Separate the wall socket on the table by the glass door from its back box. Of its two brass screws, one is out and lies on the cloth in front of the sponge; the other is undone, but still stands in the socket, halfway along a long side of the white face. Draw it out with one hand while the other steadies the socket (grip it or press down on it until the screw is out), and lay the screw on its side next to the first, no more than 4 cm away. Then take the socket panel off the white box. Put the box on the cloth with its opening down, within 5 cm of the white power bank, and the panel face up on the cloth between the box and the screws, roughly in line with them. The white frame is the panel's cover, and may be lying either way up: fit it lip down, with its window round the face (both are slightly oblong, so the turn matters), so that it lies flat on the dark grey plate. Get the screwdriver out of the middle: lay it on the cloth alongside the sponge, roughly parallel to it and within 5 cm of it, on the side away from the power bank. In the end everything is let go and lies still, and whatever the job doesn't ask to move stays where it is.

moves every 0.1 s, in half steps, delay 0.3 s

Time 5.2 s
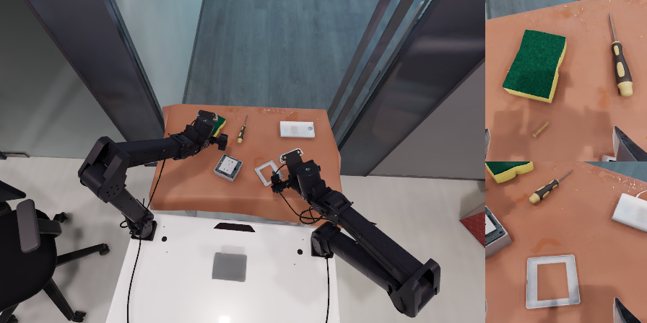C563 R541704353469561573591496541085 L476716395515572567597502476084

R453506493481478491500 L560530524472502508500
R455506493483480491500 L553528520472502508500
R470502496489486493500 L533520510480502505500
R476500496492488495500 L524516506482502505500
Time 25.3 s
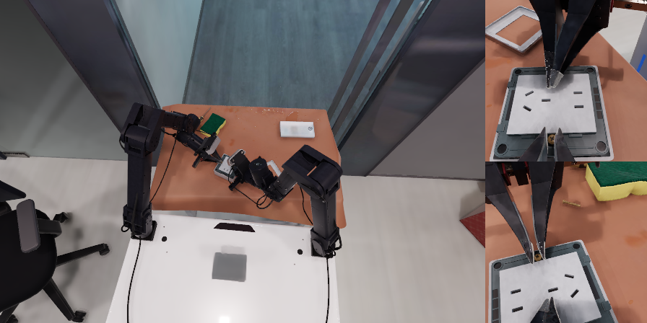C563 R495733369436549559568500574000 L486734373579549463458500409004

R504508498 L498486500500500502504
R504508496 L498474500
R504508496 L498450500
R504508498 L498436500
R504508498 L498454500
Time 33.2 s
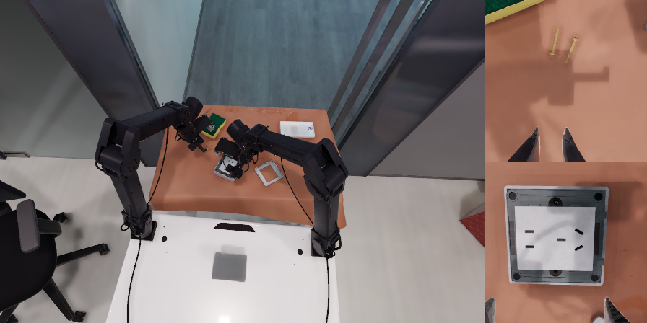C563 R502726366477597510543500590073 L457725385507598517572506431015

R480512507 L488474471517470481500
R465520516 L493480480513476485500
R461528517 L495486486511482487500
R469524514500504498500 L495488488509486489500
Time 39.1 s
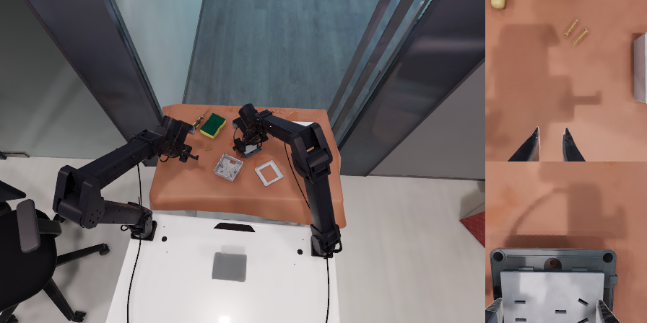C563 R513738395487597520585501553063 L452717374516591539591501459015

hold
hold
hold
R509466481498500500500
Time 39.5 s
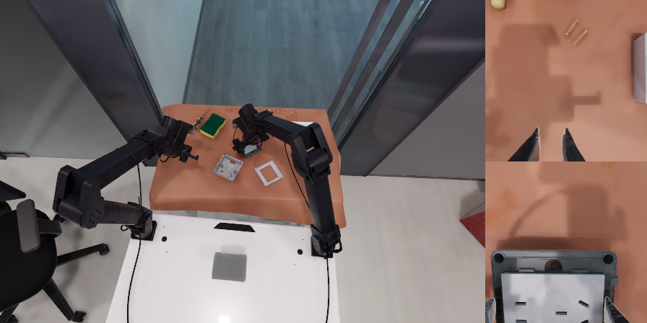C563 R513739395487597521585500553073 L452717374516591539591501459015

R516430465496502498500
R522440444496502498500
R526474432494502498500
R531504424492504495500
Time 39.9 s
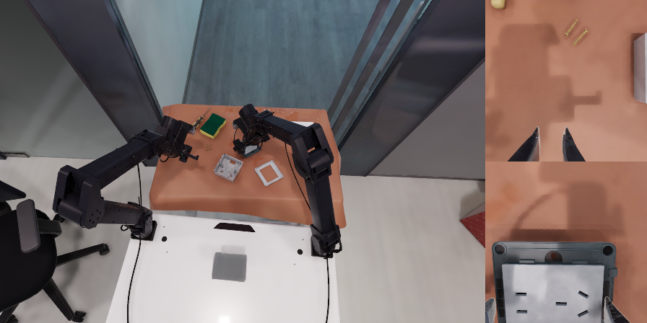C563 R514734392487597520585500553073 L452717374516591539591501459015

R519500453
R515494457500502500500
R520496447498502498500
R524498436496502498500
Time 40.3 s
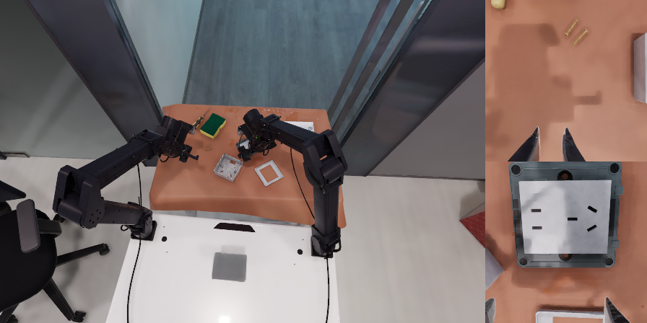C563 R519731379490598516586500551073 L452717374516591539591501459015

R517498455
R514496465498502498500
R512496469
R512498467498502498500
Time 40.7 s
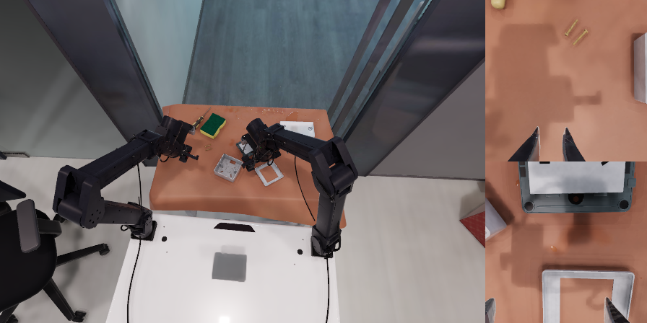C563 R523732370492599514586500551073 L452717374516591539591501459015

R512498471
R509498477
R507496484500502500500
R503496488
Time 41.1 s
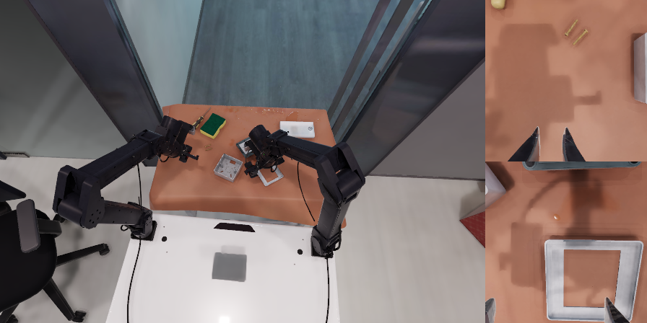C563 R526732363493599512587500550073 L452717374516591539591501459015

R503498488498502500500
R505498486
R505498486
R503498490
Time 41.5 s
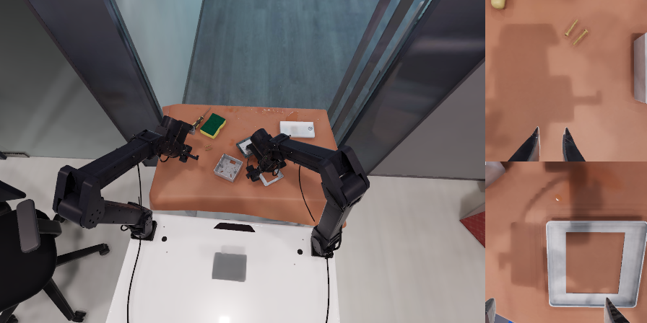C563 R527732360493599512587500549073 L452717374516591539591501459015

R500498494
R500496498
R498496500
hold
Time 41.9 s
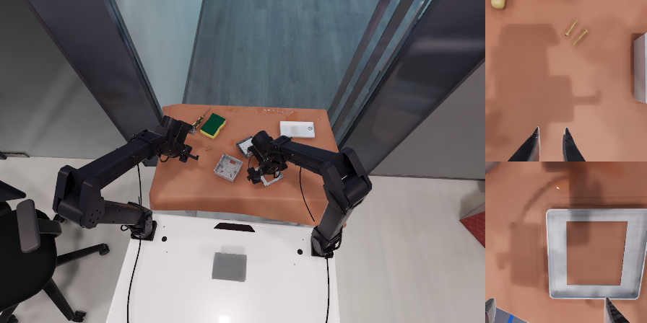C563 R528732358493599511587500549073 L452717374516591539591501459015

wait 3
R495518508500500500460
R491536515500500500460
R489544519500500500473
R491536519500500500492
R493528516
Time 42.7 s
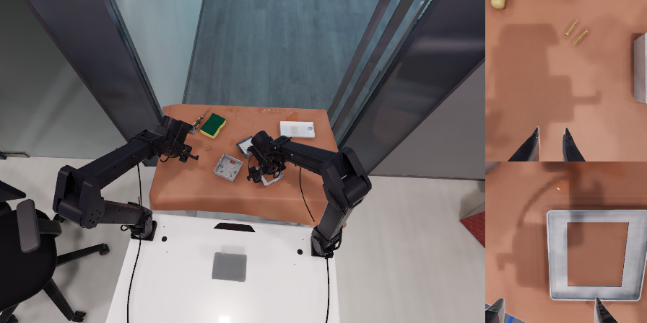C563 R527734359494599511587500549041 L452717374516591539591501459015

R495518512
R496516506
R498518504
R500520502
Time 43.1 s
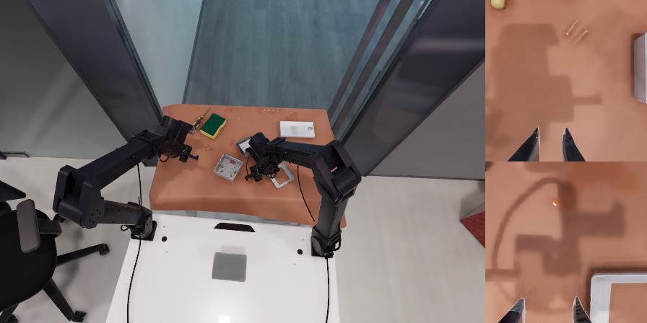C563 R526740361494599510588500548033 L452717374516591539591501459015

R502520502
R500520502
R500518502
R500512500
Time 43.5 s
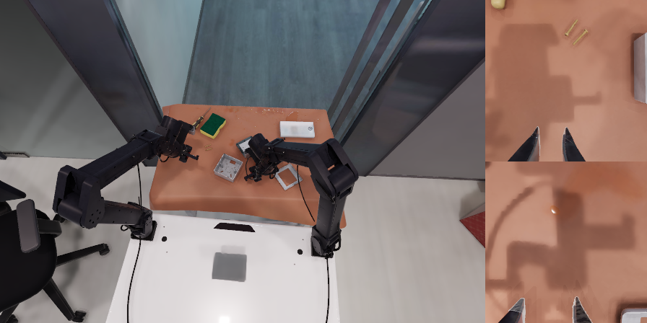C563 R526742362493599511588501548033 L452717374516591539591501459015

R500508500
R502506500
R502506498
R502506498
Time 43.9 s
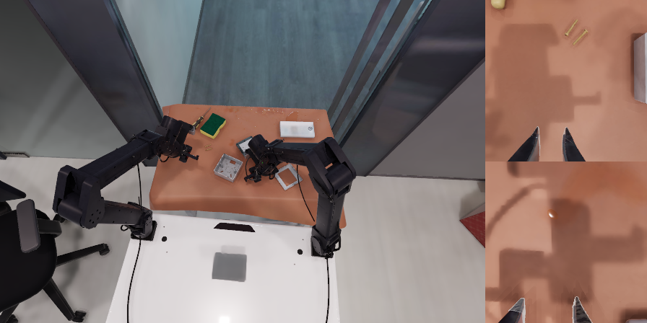C563 R526744362493599511588501548033 L452717374516591539591501459015

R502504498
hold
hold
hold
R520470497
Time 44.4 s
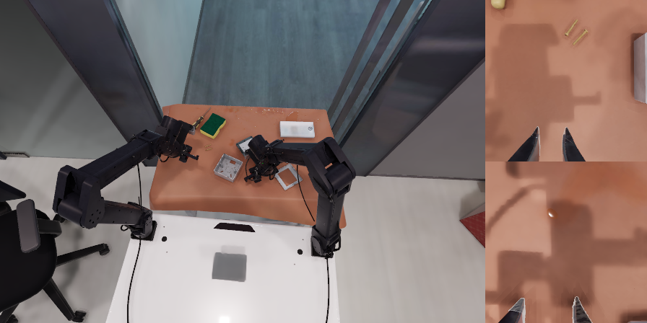C563 R526744362493599511587501549033 L452717374516591539591501459015

R540438491
R561448488
R569480481
R567500480
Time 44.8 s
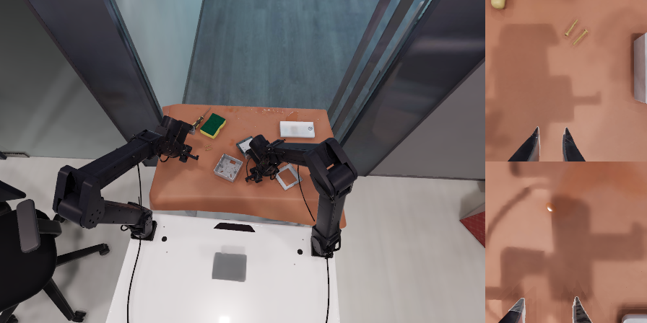C563 R529739362493599511587501549033 L452717374516591539591501459015

R551498487
R532508494
R516518497
R508520499
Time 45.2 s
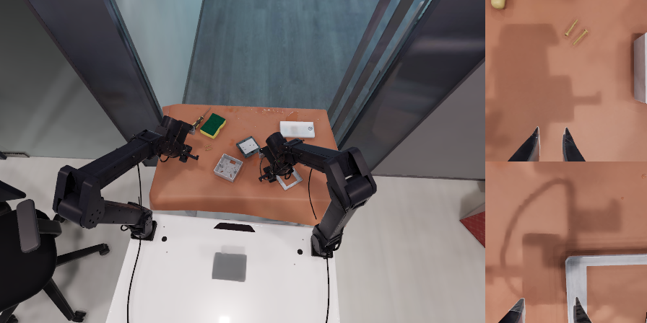C563 R541737359494599510588500548033 L452717374516591539591501459015

R506516500
R504514502
R500514502
R498516502
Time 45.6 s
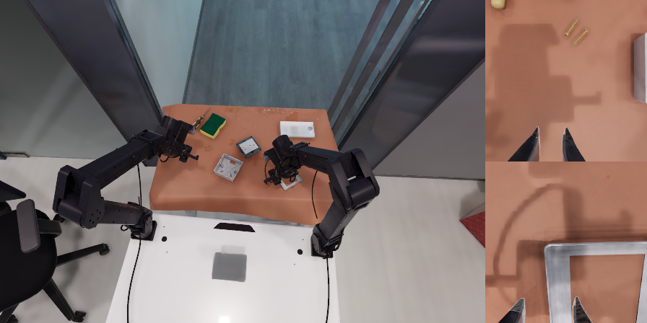C563 R544740358494599510587501549033 L452717374516591539591501459015

R498516500
R498516500
R498510500
hold
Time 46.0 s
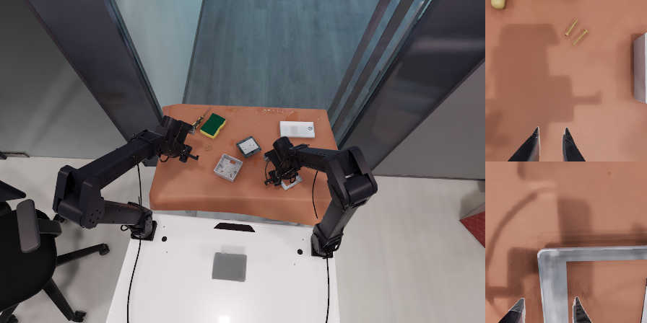C563 R544743358494599511587501549033 L452717374516591539591501459015

hold
hold
hold
R498500502502498500492 L500500500500502500519
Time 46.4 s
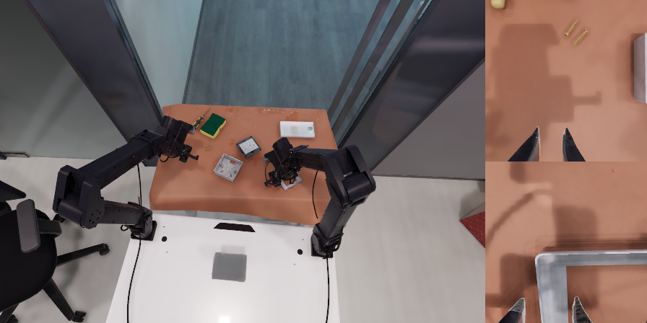C563 R544744358494599511587501549033 L452717374516591539591501459015

R498500502502498500492 L500500500500502500519
R498500500500500500484 L500500500500500498511
R498500498500500500485
R500500498500500500487
R500500498498500500489
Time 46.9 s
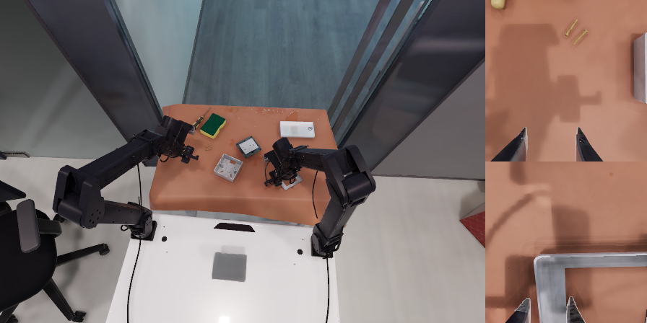C563 R544744358494599512587500549021 L452717374517591539591501459033

R500500498500500500493
R500500498500500500493
R498470498498500504493 L510496501497500490500
R496440500498502506490 L522490501495502480500
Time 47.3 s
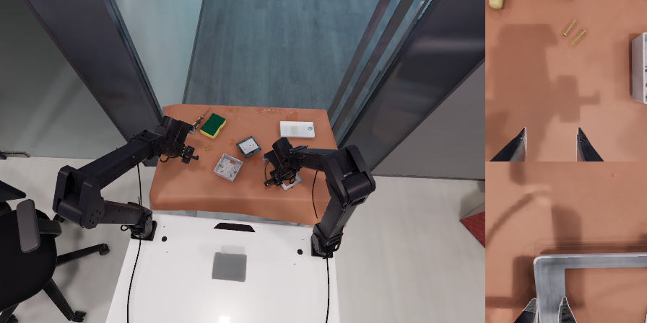C563 R544744358494599511587500549017 L453717374517591539591500459033

R494420504501502508490 L530486502494502474500
R498448504 L522490503495502482500
R490458503497504516490 L526488502494500476500
R481450509498508530490 L536484502492500468500
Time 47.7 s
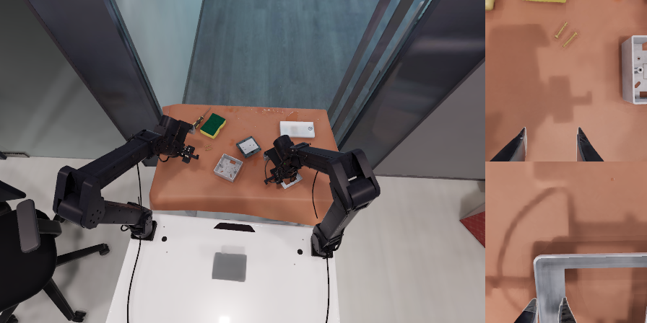C563 R543736359490599511587503549017 L455716374526590536590491458033

R469440518501510540490 L546478503491502460500
R467444518499508542490 L548478503491502458500
R465448516499508542490 L548476503491502456500
R465448516499508542490 L548476503489502457500
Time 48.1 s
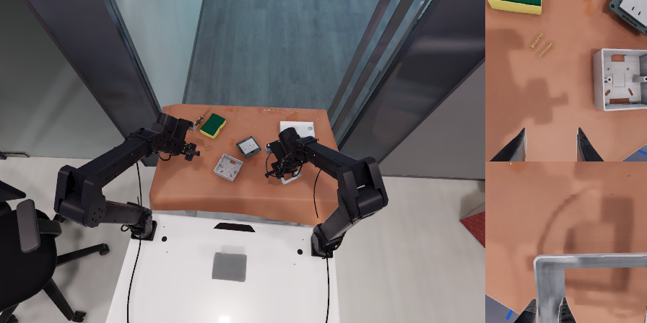C563 R540729359478597511587515546017 L460714374539586533588477458033

R465446520501510544490 L548478501489504457500
R463444522501510544490 L548478501489504457500
R463442522501510544490 L548476501489504457500
R463440522501510544490 L548474501489502457500
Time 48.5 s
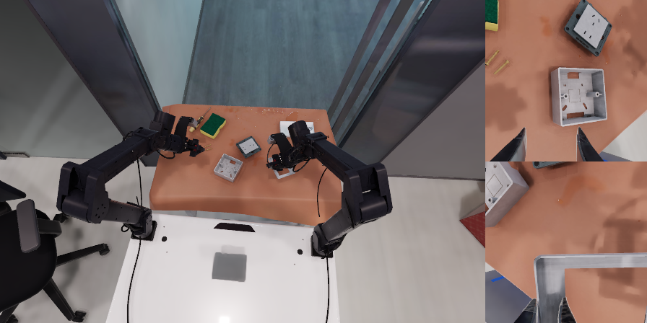C563 R534720362451587511582541540017 L469710374563573527576450460033

R463440522501510546490 L546474501489502457500
R465440522501508546490 L546474501489502457500
R465442520501508544490 L546472503491504456500
R465440522503508544490 L546472503491504456500
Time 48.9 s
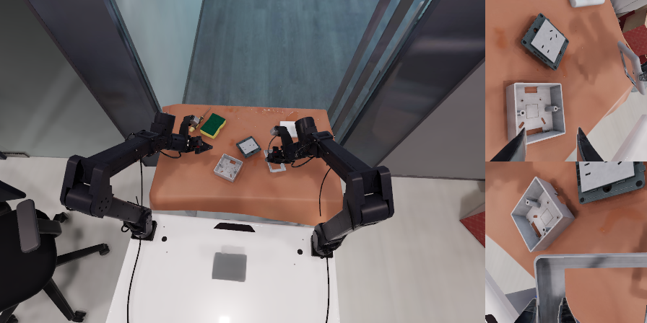C563 R527711365431571514571562534017 L477706374580556522560429464033

R467438522503510544490 L548470501491504456500
R467436522501510546490 L546468501491504456500
R467434522503510546490 L544466503491504456500
R468434524503510546490 L544466503493502456500
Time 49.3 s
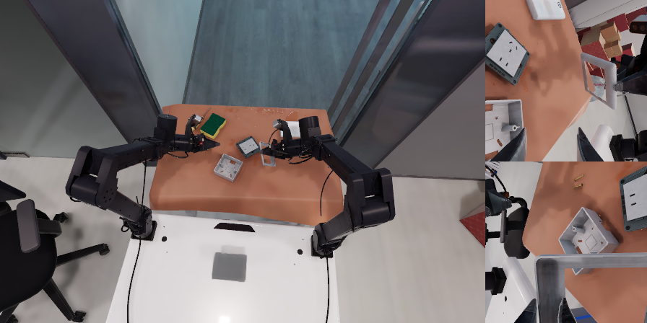C563 R521702368416551518554579529017 L485703375592535519540414469033

R468432524503508546490 L544464501493502456500
R468430524503508546490 L542462501493502454500
R471436520503508542490 L526470500496502470500
R477442518504508536490 L508478501501500486500
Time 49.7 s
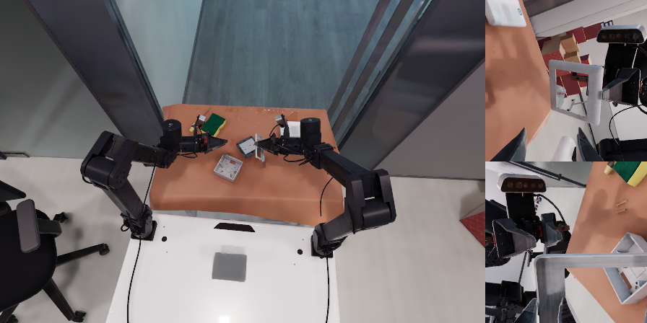C563 R515693371407527523532591525017 L494700375598512516516405475033

R483450517504508530490 L500488502
R491464515503508520490 L500496502
R493468513505508516490 L500496502
R495472512505506516490 L500496502
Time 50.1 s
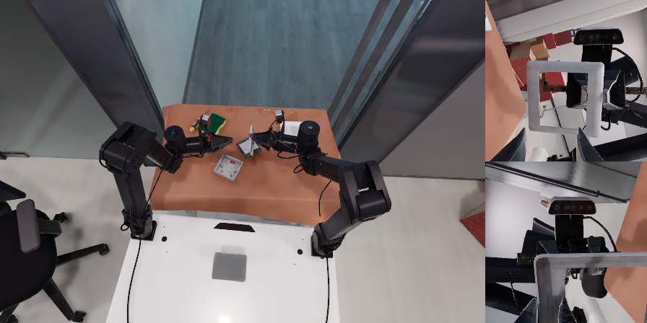C563 R510686374404506526513597523017 L497696375599500515503403476033

R493472513505506516490
R495472512505506514490
R495472510505506514490
R495474512503508514490
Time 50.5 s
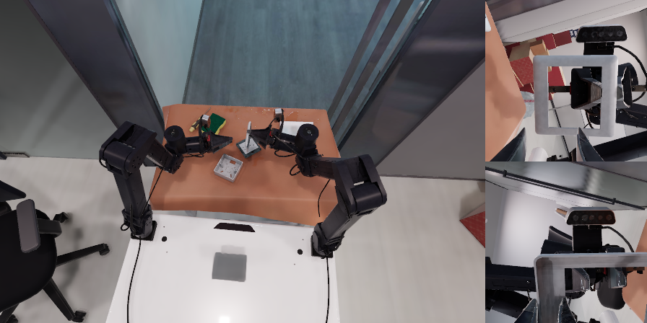C563 R509683375404498528505597522017 L497696375599499515503403476033

R497474510505508514490
R501480508505506510490
R503484508504504506490
R502488506504504502490
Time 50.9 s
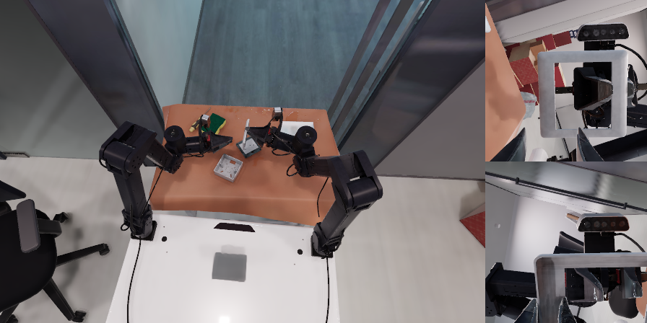C563 R507680376405492530499598522017 L497696375599499515503403476033

R502488506504504502490
R502488506506504502490
R502488506506504502490
R502488506506504502490
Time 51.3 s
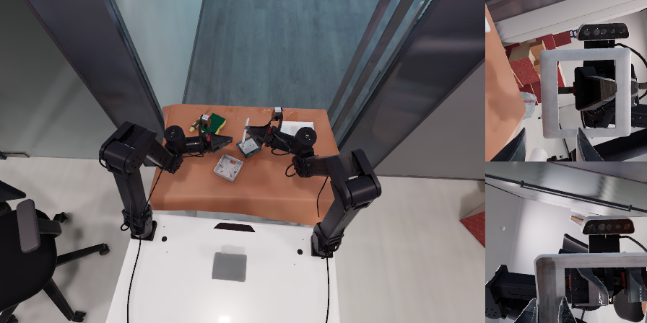C563 R507680376405491530498598521017 L497696375599499515503403476033

R502490504
R500494502
hold
hold
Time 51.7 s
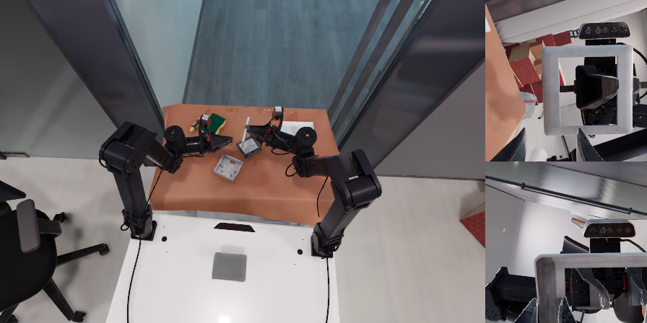C563 R507678377406490532497597523017 L497696375599499515503403476033

hold
L516500503
L528502504
L530506504
L524510502
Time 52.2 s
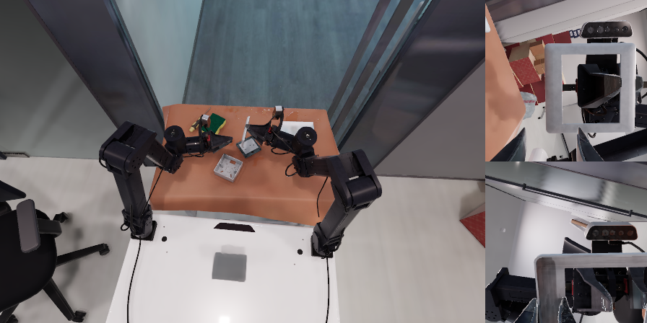C563 R507678377406490532497597524017 L498695375599499515503403475033

L516508503
L512508503
L512508503
L516508503
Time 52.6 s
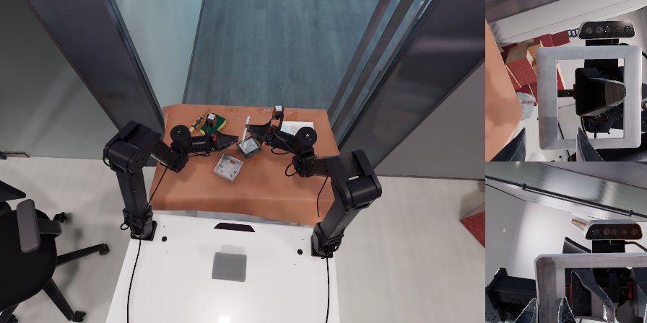C563 R507678377406490532497597524017 L503695376599498515502403475033

L516508503
L514508503
L508508501
L502510502
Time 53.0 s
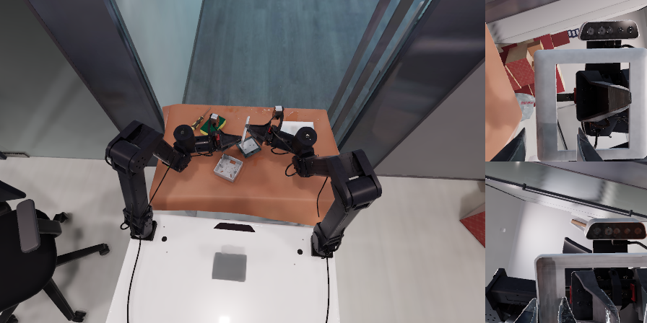C563 R507678377406490532497597524017 L505695376599498515502403475033

L500510502
L500508502
L500506502
L500506502
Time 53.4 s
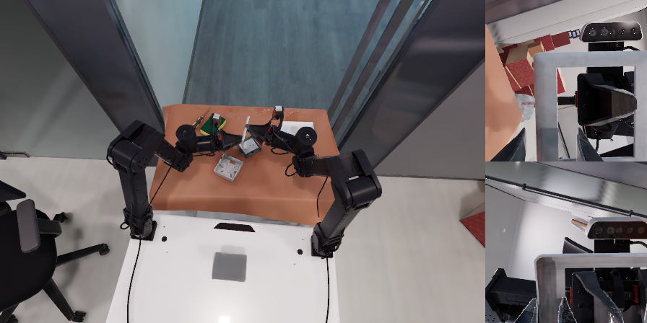C563 R507678377406490532497597524017 L506695376599499516503403475033

L498506500
hold
hold
hold
L500502500500500500492
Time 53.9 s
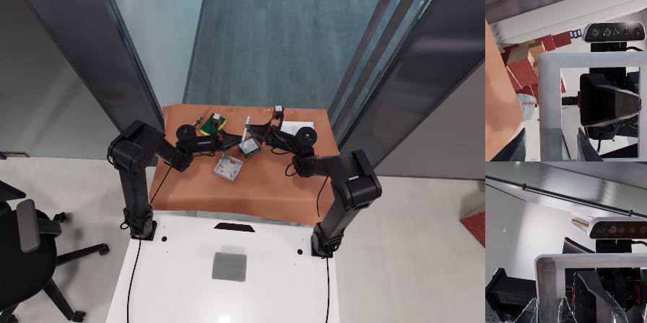C563 R507678377406490532497597524017 L506696377599499516503403475033

L500500500500500500492
L500500500500500500484
L500498500502500500484
L500498500502500500487
L500500500500500500489
L500500500500500500493
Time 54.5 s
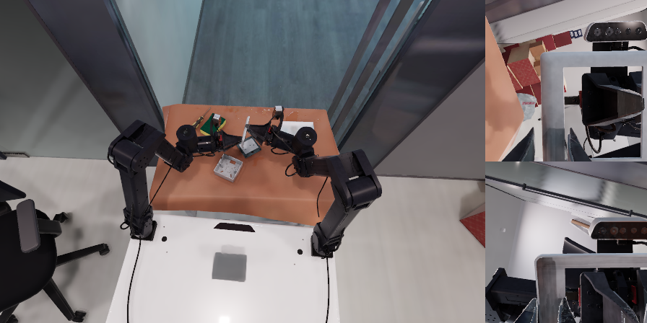C563 R507678377406490532497597524017 L506696377599499515503403475017

L500500500500500500493
L500500500500500500493
hold
hold
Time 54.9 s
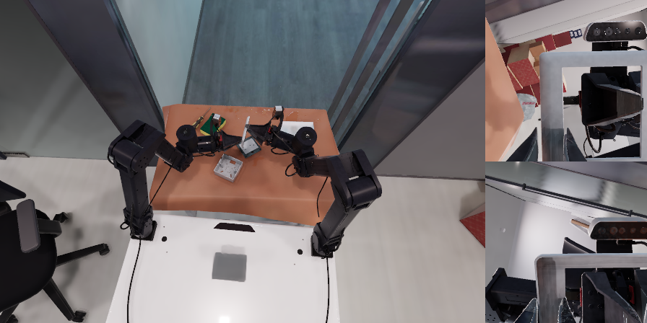C563 R507678377406490532497597524017 L506696377599499515503403475016

hold
R500500500500500500519
R500500500500500500519
R500500500500498500514
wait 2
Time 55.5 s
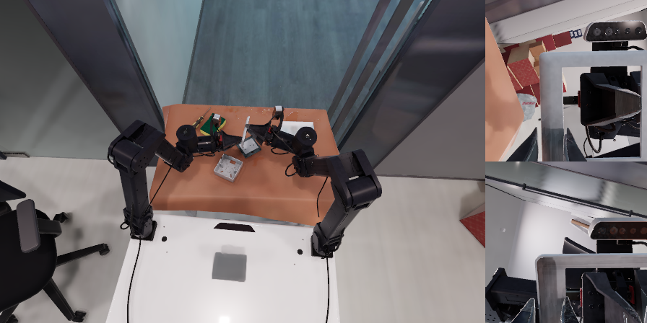C563 R507678377406489532497597524033 L506696377599499515503403475016

R502504500
hold
R527508490498500498500
R555514480500500494500
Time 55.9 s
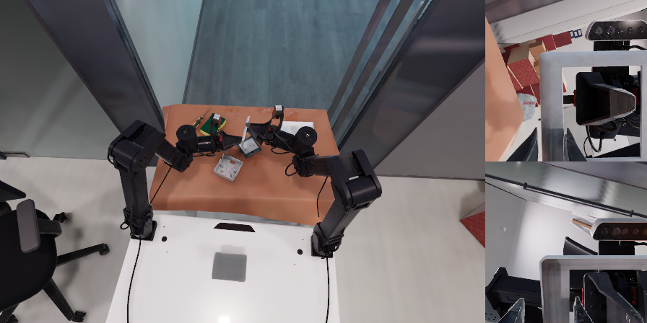C563 R507678377406489532497597525034 L506696377599499515503403475016

R573514475500500494500
R547506479
R539516481501500482500
R545528481502502466500
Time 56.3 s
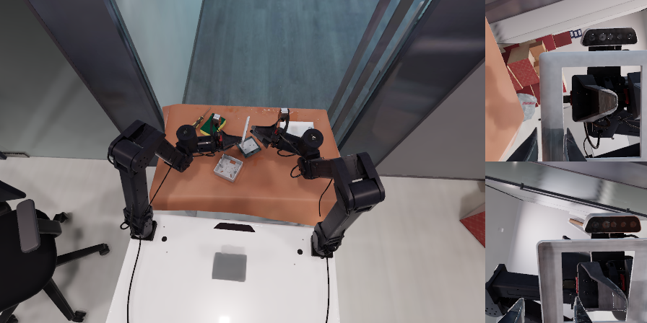C563 R516680374406492533500597523034 L506696377599499515503403475016

R551544483499504456500 L501510508507504514490
R543554483497504454500 L501520516514510527490
R539552481497502454500 L501526518518514535490
R541550481499502454500 L501534514519514539490
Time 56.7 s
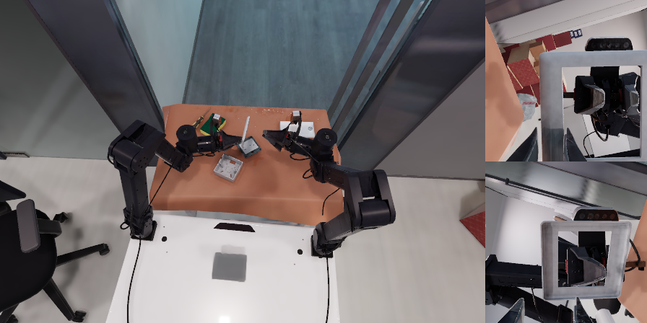C563 R525682372406506535516596525034 L507697377599501515505403474016

R541550481499504454500 L499536512519514541490
R541548479499504454500 L499534514521516541490
R543546479499502454500 L497534516521514539490
R543542479499502454500 L497534514521514539490
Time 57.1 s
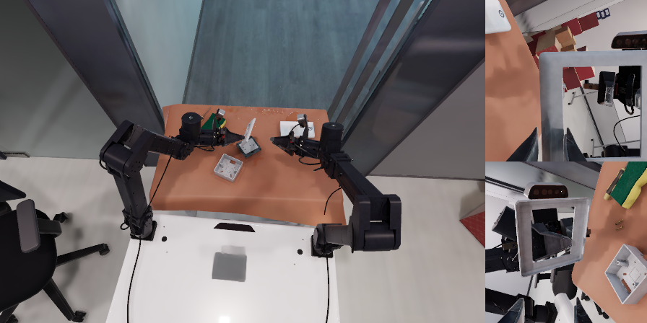C563 R532690369413532537542588523034 L507701381597522509524410463016

R543542481499502454500 L497536514519514541490
R543540481499502454500 L497536516519514541490
R545540481497502454500 L497534514517516541490
R545540481497502454500 L497534512517516539490
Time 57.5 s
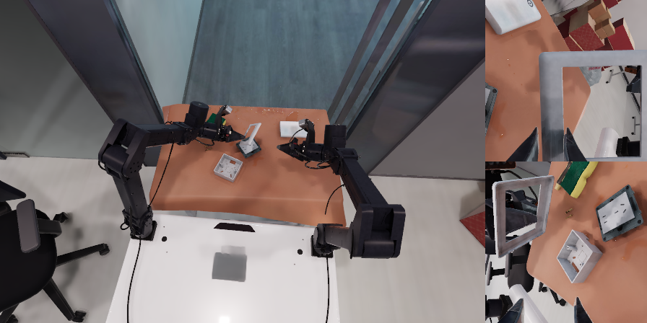C563 R540697367426555539565573521034 L506706386589544506541424449016

R543540481499502456500 L497532512517516539490
R543538481499502456500 L497532512519514539490
R545538481497504456500 L495530514519514539490
R545540481497504454500 L495530516519514539490
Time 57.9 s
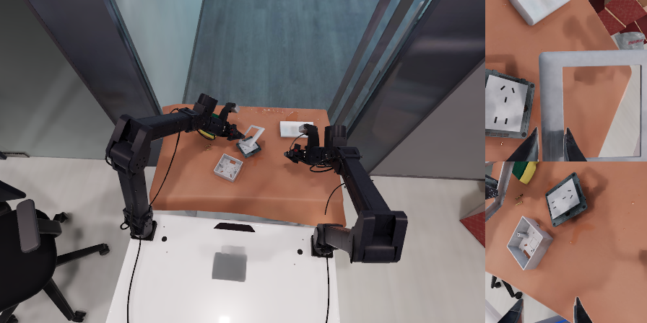C563 R547704364443572540582554519034 L506711389578562505552440439016

R547540479497504454500 L495530516517514539490
R547540479497504454500 L497528514517514539490
R547538481497504456500 L497528514517514539490
R547538481497504456500 L495528516517514541490
